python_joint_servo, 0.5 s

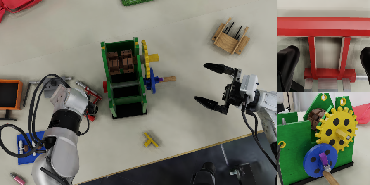R joints -12 -55 -2 5 62 -6 60, 298 -172 162, 55 83 11, 83 -55 -1, 81. L joints -107 35 -124 43 90 -45 37, 357 133 24, 10 -10 -99, 75 66 1, 53. Camera 149 32 835, 24 -7 -97, -27 -96 0
right.servo_j([-0.207, -0.967, -0.030, 0.095, 1.079, -0.100, 1.046])
right.gripper.move(0.081)
left.servo_j([-1.875, 0.609, -2.168, 0.744, 1.579, -0.788, 0.649])
left.gripper.move(0.053)

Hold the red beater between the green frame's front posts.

right.gripper.move(0.082)
left.servo_j([-1.850, 0.598, -2.164, 0.759, 1.573, -0.776, 0.640])
left.gripper.move(0.052)
